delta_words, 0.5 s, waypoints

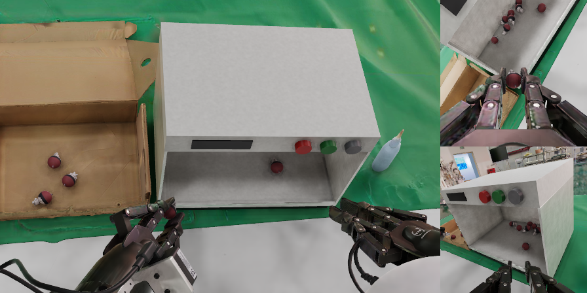R 295 780 409, -66 44 61, 74 23 63, 21. L 41 759 378, 33 50 80, 60 54 -59, 19. Camera 886, 12 83 54, 99 -14 0

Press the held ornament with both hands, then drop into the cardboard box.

R right 60 down 3 away 18 tipaway 3 cw 8 tipright 4 open 18 L left 66 down 1 away 16 tipnear 5 ccw 14 tipright 8 close 13
